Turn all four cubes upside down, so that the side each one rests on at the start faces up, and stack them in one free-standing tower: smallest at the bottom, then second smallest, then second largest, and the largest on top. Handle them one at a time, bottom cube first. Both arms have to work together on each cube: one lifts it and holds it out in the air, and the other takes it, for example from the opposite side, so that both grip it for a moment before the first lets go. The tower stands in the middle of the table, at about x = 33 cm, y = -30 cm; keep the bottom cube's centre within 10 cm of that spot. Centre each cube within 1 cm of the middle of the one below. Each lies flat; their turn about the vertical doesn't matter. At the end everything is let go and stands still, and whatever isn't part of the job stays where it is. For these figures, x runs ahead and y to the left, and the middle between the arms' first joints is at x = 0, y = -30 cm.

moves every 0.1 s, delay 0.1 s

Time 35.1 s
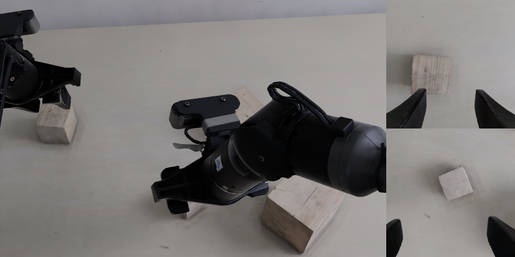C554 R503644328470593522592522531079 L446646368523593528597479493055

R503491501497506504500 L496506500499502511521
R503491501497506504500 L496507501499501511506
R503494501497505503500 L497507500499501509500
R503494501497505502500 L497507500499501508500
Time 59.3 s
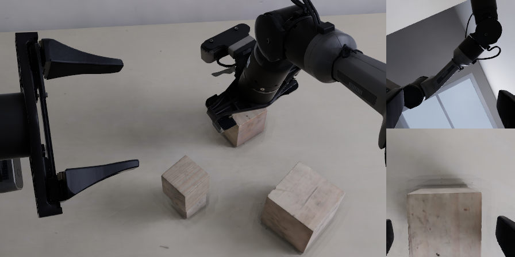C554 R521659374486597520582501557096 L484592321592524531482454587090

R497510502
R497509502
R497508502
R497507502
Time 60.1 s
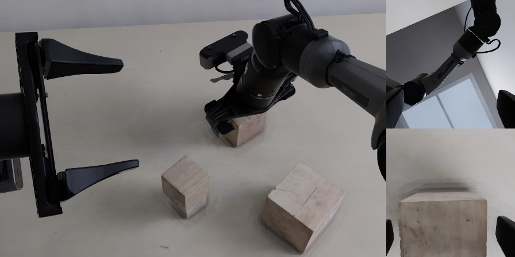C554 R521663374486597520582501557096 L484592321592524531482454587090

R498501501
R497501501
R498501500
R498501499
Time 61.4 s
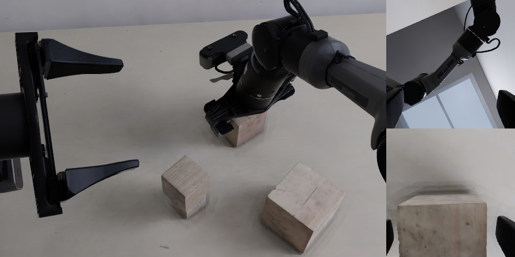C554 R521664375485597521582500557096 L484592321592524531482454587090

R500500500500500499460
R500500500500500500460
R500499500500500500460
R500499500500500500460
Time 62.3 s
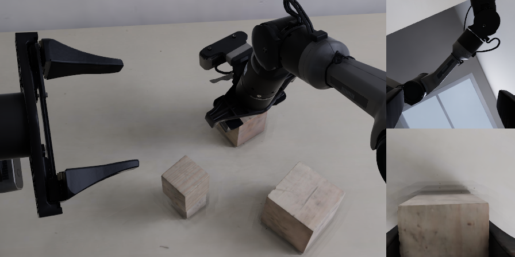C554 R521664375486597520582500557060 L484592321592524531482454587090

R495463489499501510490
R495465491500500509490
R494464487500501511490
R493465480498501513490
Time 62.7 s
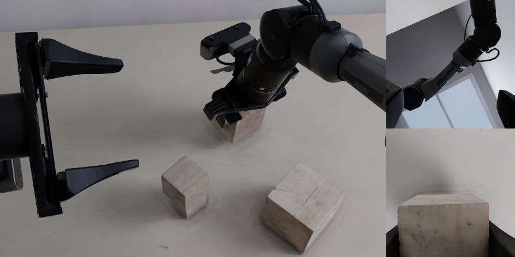C554 R519656372478596518583508556060 L484592321592524531482454587090

R492465475497501514490
R491462473498501516490
R490461471498501517490
R490463473499501516490
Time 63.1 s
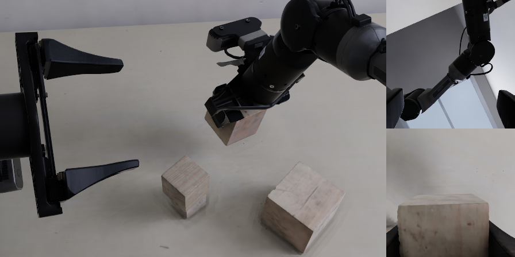C554 R516647363465592514581523553060 L484592321592524531482454587090

R490462474500501517490
R491461473500501517490
R492464477501502516490
R493463477501502516490
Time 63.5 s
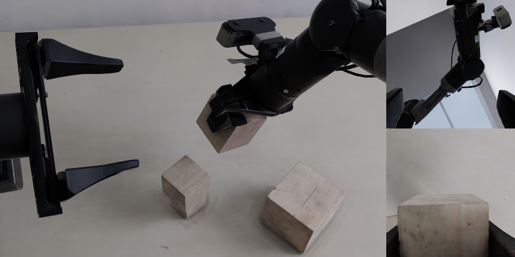C554 R513637353449586511577539551060 L484592321592524531482454587090

R493462476501503517490
R494467480502503514490
R494466478502503515490
R495464476502503516490
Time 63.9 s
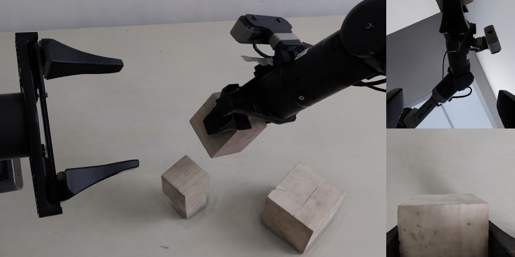C554 R511627344437577511571551548060 L484592321592524531482454587090

R497469481502503514490
R497467481503503515490
R498465478503504516490
R499472484503503512490
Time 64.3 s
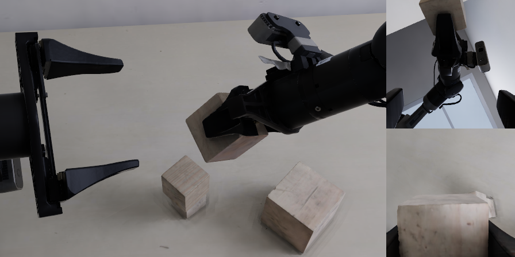C554 R510619337427567513564562546060 L484592321592524531482454587090

R499470483503503513490
R500468480503504515490
R501466476503505517490
R501464476503505517490
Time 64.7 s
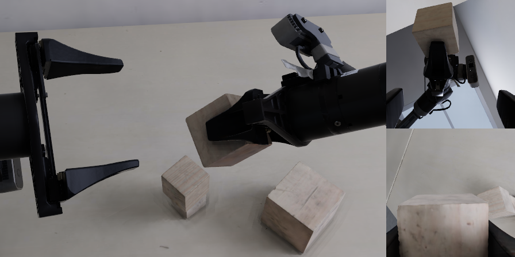C554 R510611329418555516556570544060 L484592321592524531482454587090

R502465478503505516490 L503500498499501500500
R503467480503505516490 L507500495499502499500
R505469481504506515490 L515499489499506498500
R506471483504506515490 L523498484499509497500
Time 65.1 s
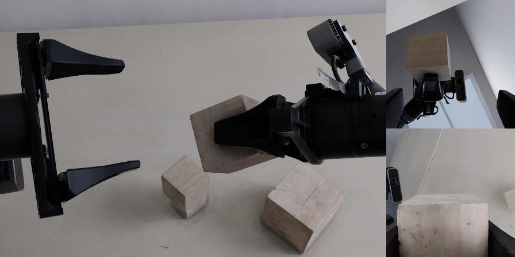C554 R511602322412541522547578541060 L485592320592524530483455588090

R506473484504505514490 L527498481498510496500
R506474485503505513490 L527497480498511495500
R504477488503504511490 L527498485499509496500
R503480490503504510490 L526500489499507497500
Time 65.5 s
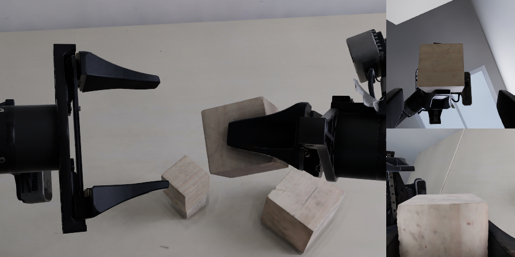C554 R513595316408529528538583540060 L494591314596521520491457590090

R498487494503503507490 L525501495500504498500
R494492497503502505490 L523502500
R494494499502501503490 L516501502
R493495499502500502490 L514501503
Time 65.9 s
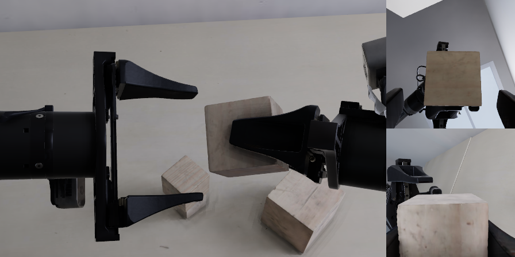C554 R513593315408523532534585539060 L501592313597520515494458591090

R493496499 L513501503
R493496500 L512501502
R494497501 L511501501
R495498501 L510501501
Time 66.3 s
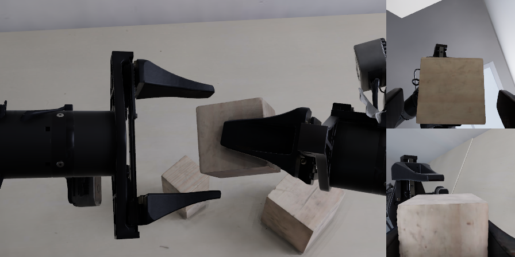C554 R511592314408522532534585540060 L505593313597520515494458591090

R495498501 L509501501
R495497501 L509500501
R496498501 L509500501
R497497501 L508500501
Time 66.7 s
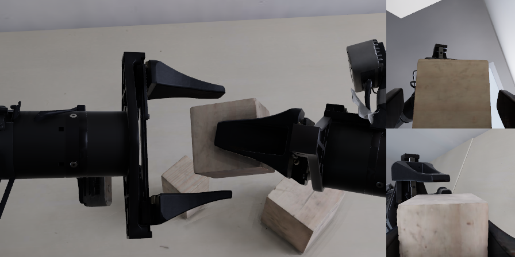C554 R509593315408522532534585540060 L507593314597520515494458591090

R498497501 L506500501
R498496500 L504500501
R499496500 L503500500
R499496500 L503499500
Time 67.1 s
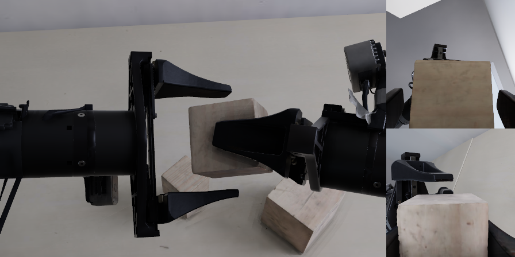C554 R509593315408522532534585540060 L509594314597520516494458591090

R499497500 L503499500
R499497500 L502499500
R499498500 L502500500
hold
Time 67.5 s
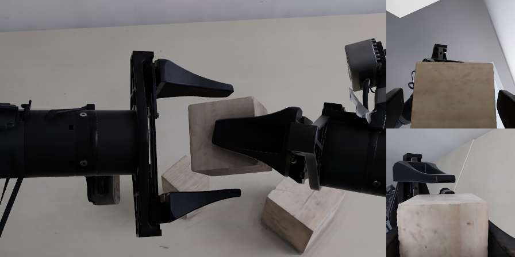C554 R509593315408521532534585540060 L509593314597519515494458590090

hold
hold
hold
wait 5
L500500500500500500460
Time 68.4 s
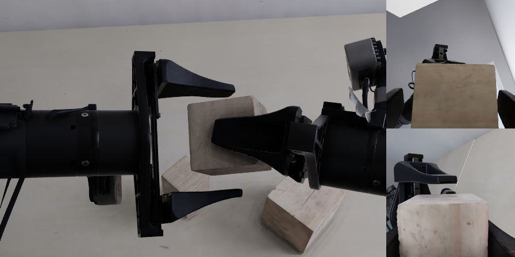C554 R509592315408521532533585541060 L510593314597519515494458590090

L500500500500500500460
L500500500500500500460
L500501498500500500460
L500501498500500500460
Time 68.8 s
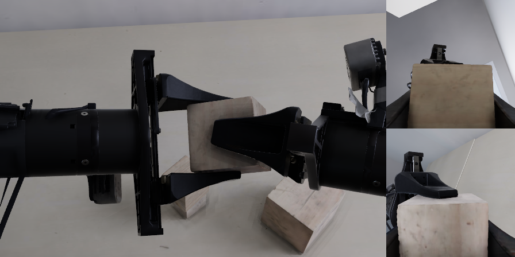C554 R509592315407521532533585541060 L509593314597519516494457590061

L500500498500500500460
hold
hold
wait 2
R501500500500501500540
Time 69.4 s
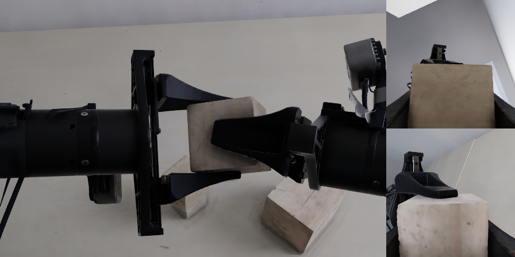C554 R509592315407521532533585541060 L509593314597519516493457590061

R501500500500501500540
R506499498500501500533 L497501501
R511499496500501500513 L493499504
R523497490 L489501505502501501490
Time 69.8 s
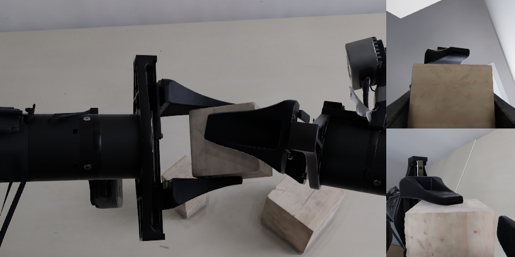C554 R509591315407520532532585541099 L510594314597520516494458591061

R534498485 L486503506505502503490
R526502486499499498500 L489503504505503503490
R521510487497497493500 L494506502509505507490
R522517490496497489500 L498508501513506510490
